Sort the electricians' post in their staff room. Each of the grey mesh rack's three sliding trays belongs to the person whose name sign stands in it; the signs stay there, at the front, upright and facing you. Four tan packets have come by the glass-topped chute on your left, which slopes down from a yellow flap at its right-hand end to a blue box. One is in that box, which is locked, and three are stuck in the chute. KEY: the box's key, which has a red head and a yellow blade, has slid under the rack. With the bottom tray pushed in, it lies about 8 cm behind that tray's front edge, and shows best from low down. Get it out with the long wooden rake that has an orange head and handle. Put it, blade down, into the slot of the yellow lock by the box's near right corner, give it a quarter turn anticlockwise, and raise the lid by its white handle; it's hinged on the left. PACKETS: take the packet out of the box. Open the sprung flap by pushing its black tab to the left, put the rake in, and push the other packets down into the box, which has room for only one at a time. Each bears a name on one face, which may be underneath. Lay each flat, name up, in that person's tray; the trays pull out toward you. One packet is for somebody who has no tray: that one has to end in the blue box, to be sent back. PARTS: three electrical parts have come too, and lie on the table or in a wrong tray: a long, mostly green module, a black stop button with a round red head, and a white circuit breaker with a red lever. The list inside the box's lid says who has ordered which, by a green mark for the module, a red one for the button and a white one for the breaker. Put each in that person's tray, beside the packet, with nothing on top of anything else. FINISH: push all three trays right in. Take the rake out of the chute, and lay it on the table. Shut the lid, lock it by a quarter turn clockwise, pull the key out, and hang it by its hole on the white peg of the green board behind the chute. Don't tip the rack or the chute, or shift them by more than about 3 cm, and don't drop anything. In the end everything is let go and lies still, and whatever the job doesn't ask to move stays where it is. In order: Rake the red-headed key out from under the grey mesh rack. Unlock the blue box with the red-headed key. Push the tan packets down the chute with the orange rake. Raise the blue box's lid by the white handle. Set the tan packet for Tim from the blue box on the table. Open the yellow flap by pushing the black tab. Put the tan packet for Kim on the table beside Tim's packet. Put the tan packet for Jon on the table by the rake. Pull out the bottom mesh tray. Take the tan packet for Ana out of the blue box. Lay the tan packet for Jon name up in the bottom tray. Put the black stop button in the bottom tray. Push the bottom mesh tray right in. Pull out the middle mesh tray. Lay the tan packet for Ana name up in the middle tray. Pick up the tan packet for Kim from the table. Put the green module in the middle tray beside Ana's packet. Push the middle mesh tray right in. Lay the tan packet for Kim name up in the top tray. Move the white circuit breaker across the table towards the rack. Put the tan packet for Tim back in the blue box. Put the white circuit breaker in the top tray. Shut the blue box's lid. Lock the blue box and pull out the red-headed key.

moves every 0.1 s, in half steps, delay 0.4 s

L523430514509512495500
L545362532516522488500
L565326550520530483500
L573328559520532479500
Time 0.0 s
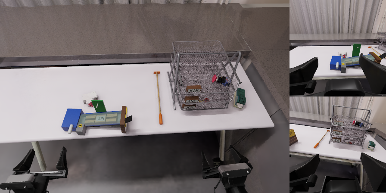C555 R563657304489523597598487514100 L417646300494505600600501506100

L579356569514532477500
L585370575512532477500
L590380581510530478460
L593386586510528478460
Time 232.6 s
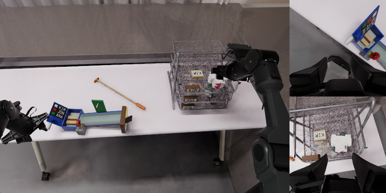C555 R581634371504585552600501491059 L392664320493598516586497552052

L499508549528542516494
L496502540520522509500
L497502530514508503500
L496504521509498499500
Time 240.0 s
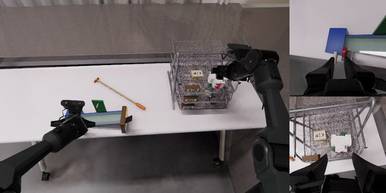C555 R581634371504585552600501491059 L423669337460583540591531528033

L490498503506400471500
L493500500501406474500
L494502494497412476500
L494504485492426484500
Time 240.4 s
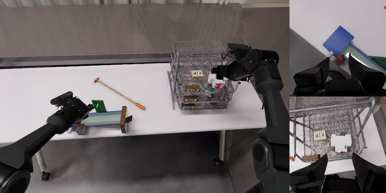C555 R581634371504585552600501491059 L423669341464590523566507574045

L491508477488436488500
L487504475489460497500
L481498476489480504500
L478492478492492510500
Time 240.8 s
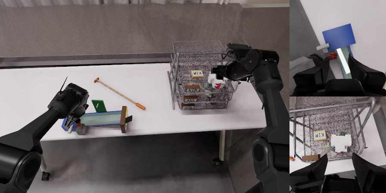C555 R581634371504585552600501491059 L426670344475596509523497597045

L477490481491496512500
L479490480491496512500
L479490480491496512500
L479492485492498510500
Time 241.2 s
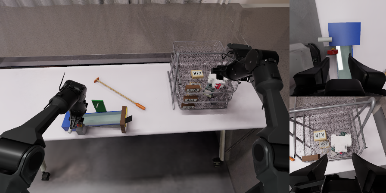C555 R581634371504585552600501491059 L427672343480598504508497600045

L484492489495500508500
L490494492496500505500
L495494491
L497496490
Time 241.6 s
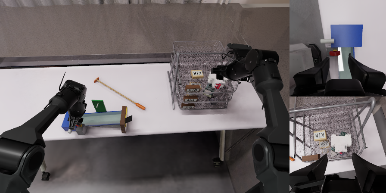C555 R581634371504585552600501491059 L426671342477597502506500600045

L497498490
L497500490
L498502492
L498500492
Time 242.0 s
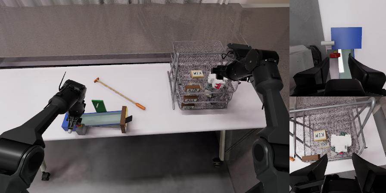C555 R581634371504585552600501491059 L425671342476597503507499600045

L499500494
L499500494
L499500494
L499500494
L499500494
L499500494
L499500494
L499500494
L499500494
L497518488
L496536481494500501500
L497546483
L500546496
L504540514508502498500
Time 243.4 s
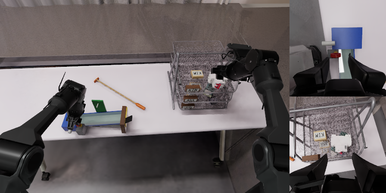C555 R581634371504585552600501491059 L425671341476597502507500600045

L509540523510502497500
L509538523510504497500
L511536522509504495500
L511534522509504495500
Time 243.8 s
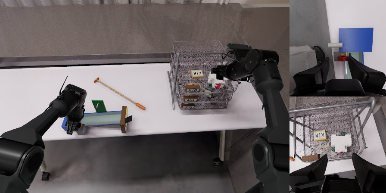C555 R581634371504585552600501491059 L423675337474596497505505600045

L511534522509504495500
L511534522509504495500
L511534522509504495500
L511530519506504494500
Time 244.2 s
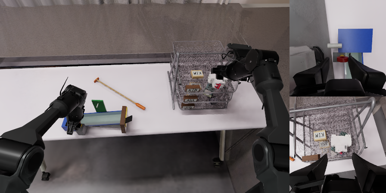C555 R581634371504585552600501491059 L423675337473596498505504600045

L511524514504504495500
L511506519509504495460
L509490518509502495460
L505486509505500497468
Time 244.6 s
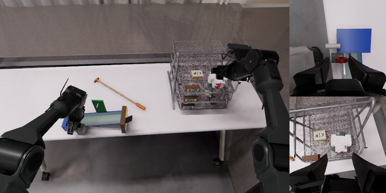C555 R581634371504585552600501491059 L423679338473596498505504600045

L505488504503500498471
L505488504503500498471
L505488504503500498471
L505488504
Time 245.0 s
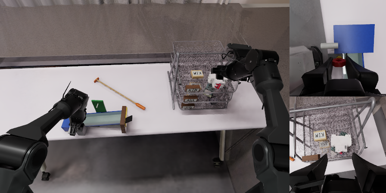C555 R581634371504585552600501491059 L423681339474597500506502600030

L503490505
L503490505
L503492505
L503496505
L503500505
L503500505
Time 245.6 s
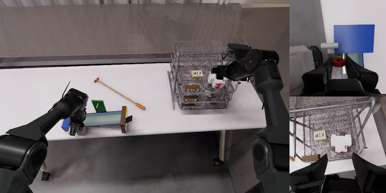C555 R581634371504585552600501491059 L423680339475597500506502600030

L503502505
L503500505
L502500503
L502502503
L502502503
L502500503
L502500503
L502500503
L501506497498524501490
L499510491497548502490
L499510491497566502490
L501510490497574502490
L502510492497578502490
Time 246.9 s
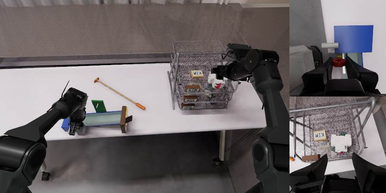C555 R581634371504585552600501491059 L423680339475597500508502600030

L500508493497578502490
L500508493497578502490
L500508493498576501490
L503506493497576499490
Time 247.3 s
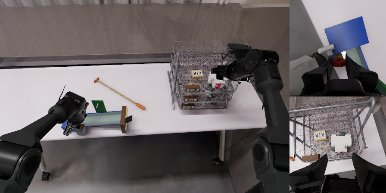C555 R581634371504585552600501491059 L423680339476597511545501589030

L503506493497576499490
L501504495498574501490
L501506495498574501490
L500506493498568501490
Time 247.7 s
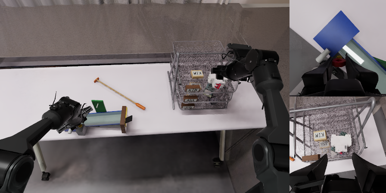C555 R581634371504585552600501491059 L423680340482596520579502561030

L500506493497562499490
L500506493497554499490
L500506493497550499490
L498506492499542498490
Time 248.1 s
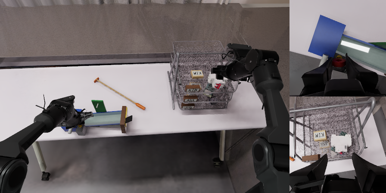C555 R581634371504585552600501491059 L424679340491596525597503523030

L498506492499536498490
L498506492499520498490
L497508490497508499490
L497508490
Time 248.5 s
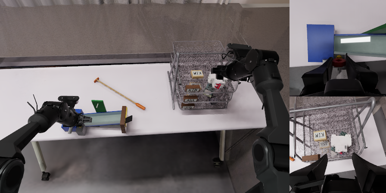C555 R581634371504585552600501491059 L424679340499596527600504492030

L497508490
L497508490497492499490
L498508492497482499490
L498506492497484499490
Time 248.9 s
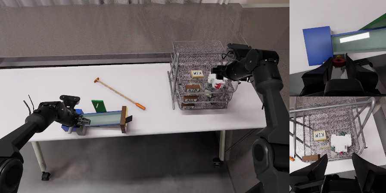C555 R581634371504585552600501491059 L424679340501596527599503485030

L499506491497488499490
L498508492496492498490
L498508492498494497490
L498506492496494498490
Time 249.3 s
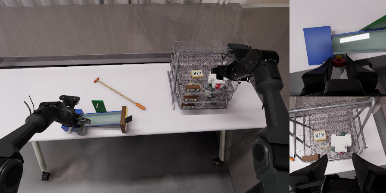C555 R581634371504585552600501491059 L424679340500596527599503488030

L498506492497494499490
L498506492497494499490
L498506492
L498506492
L499506494
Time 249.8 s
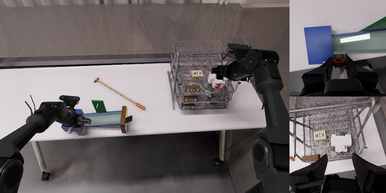C555 R581634371504585552600501491059 L424679340500596527599503490030

L498506497
L498504497
L498504497
L498504497
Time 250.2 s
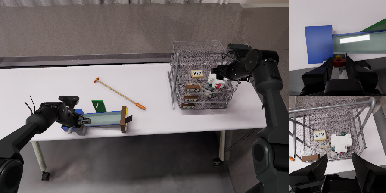C555 R581634371504585552600501491059 L424679340500596527600503492030

L498504497
L498504497
L498504497
L498504497
L498504497
L501504497
L501504497
L501504497
L501502497
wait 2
L499488503502500499490
L500472507
L500454504502498499490
L500436504502496499490
L527424502506494499490
L556418504511494498490
L590416518522496498490
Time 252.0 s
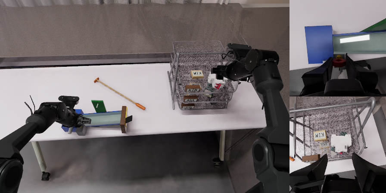C555 R581634371504585552600501491059 L424678339500597525600502492030

L609412530528498497490
L605414547530498496490
L595416558529500494490
L561434566525500495490
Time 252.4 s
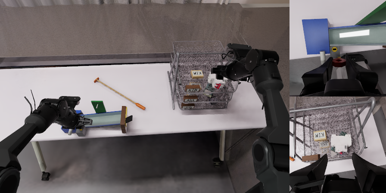C555 R581634371504585552600501491059 L431672333498598519600503495030

L532458569517500497490
L515472556512500497490
L510470548514500496490
L507466540519502496490
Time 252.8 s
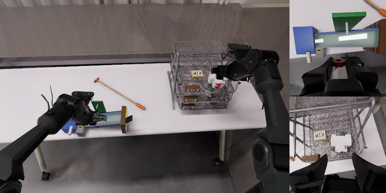C555 R581634371504585552600501491059 L445664336498597525600503495030

L509464539520502495490
L509464539520502495490
L509464539519502496490
L509468534519502496490
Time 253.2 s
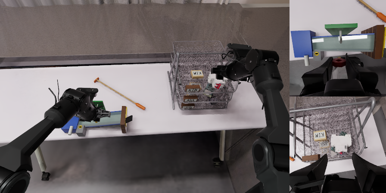C555 R581634371504585552600501491059 L446665338497597523600504496030

L505476525512502497490
L504486514508500498490
L501488506
L501492502
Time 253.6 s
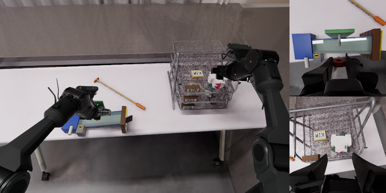C555 R581634371504585552600501491059 L447662341499596527600503496030

L501494502
hold
hold
hold
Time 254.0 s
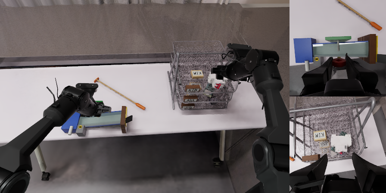C555 R581634371504585552600501491059 L447661343499595530600502495029

hold
L501498509502498503490
L502494520504496507490
L500496523503492510490
L502508520500492512490
L500516504496494509490
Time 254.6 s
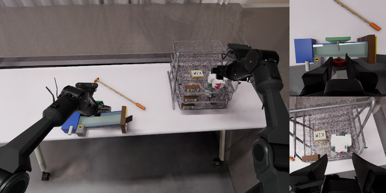C555 R581634371504585552600501491059 L447660343499595531600502496029

L500518496494498506490
L500514493493500504490
L499514494493500504490
L501514497495500503490
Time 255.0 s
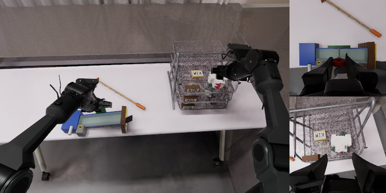C555 R581634371504585552600501491059 L447659348494594535600507500029

L501514502
L501514506
L500516507
L499516510
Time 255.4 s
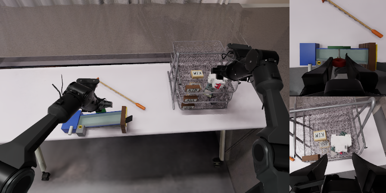C555 R581634371504585552600501491059 L447659348494594534600507500029

L501516513
L501520518
L502522520
L502526520
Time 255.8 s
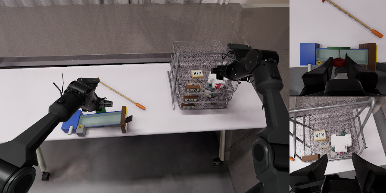C555 R581634371504585552600501491059 L447658348493594533600507500029

L502530520
L502530520
L502528520
L502528520
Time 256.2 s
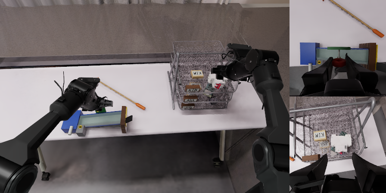C555 R581634371504585552600501491059 L447658348492595532600508500029

L502528520
L502528520
L502528520
L502528520
L502528520
L502528520
L502528520
L502528520
L502528520
L502528520
L502528520
L502528520
L502520511
L501512502499502503490
L500508496
L500502488
L499506487497502502490
L500508484494502501490
L501518486486502499490
L501526486480502498490
L499526487481502500490
L496524486485500502490
L496518486489500502490
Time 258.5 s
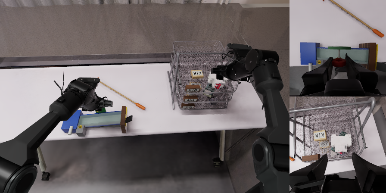C555 R581634371504585552600501491059 L447658348493595531600508500029

L497514488492500502490
L498514489492500502490
L498514489492500502490
L498512489492500502490
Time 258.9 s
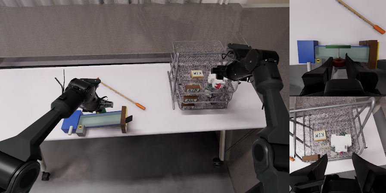C555 R581634371504585552600501491059 L447660347494596526600507499029

L497512490492500502490
L498510492
L500506496
hold
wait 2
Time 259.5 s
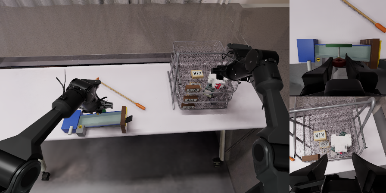C555 R581634371504585552600501491059 L447662346493597524600508499029

L502500503
L502500508502500499490
L503500512
L501500513
L502500515
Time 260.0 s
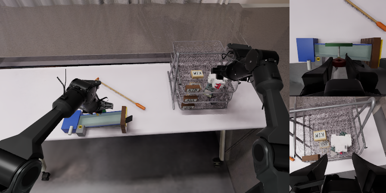C555 R581634371504585552600501491059 L447662346492597523600508499029

L500502516
L500504516
L500504516
L500506512
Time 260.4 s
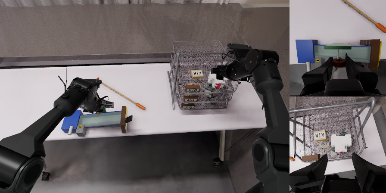C555 R581634371504585552600501491059 L447662347493597523600508499029

L499508510
L500504507
L501500506
L501498506
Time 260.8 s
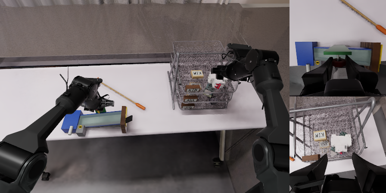C555 R581634371504585552600501491059 L447664350493597523600508499029

L501496506
L500498504
L501498502
hold
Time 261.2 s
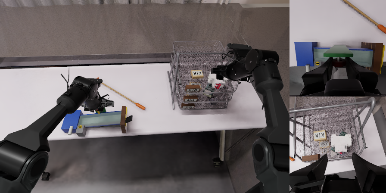C555 R581634371504585552600501491059 L447664350492597522600508499029

hold
hold
L500500500500500500519
L500500500500500500519
